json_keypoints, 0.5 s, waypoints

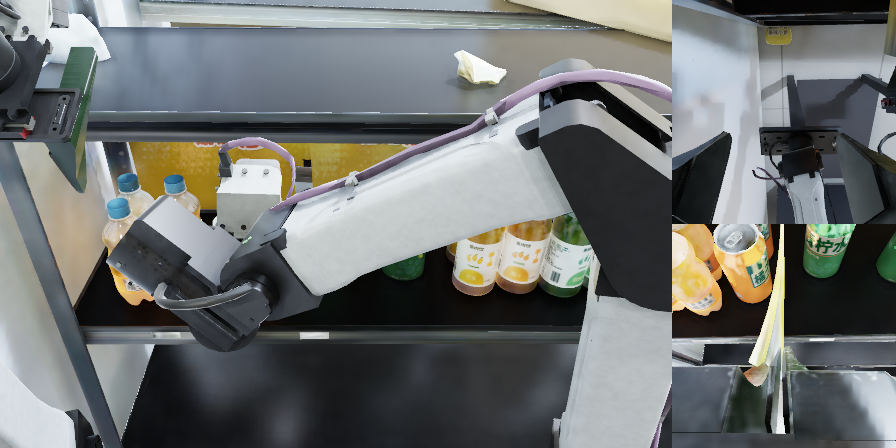R 239 86 145, 93 0 -36, -1 -100 -2, 3. L 190 272 308, 44 -2 -90, -2 -100 1, 87. Camera -246 -4 566, 81 0 -58, 0 -100 0
{"right": {"points": [127.1, 85.6, 188.0, 239.2, 97.0, 145.3, 239.0, 74.2, 144.7]}, "left": {"points": [137.3, 274.2, 415.5, 189.2, 218.1, 308.6, 191.7, 325.0, 307.3]}}

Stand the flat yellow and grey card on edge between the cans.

{"right": {"points": [194.9, 93.9, 136.4, 310.4, 99.5, 102.7, 310.0, 79.5, 104.0]}, "left": {"points": [137.1, 274.1, 415.6, 189.1, 218.0, 308.8, 191.5, 324.9, 307.3]}}
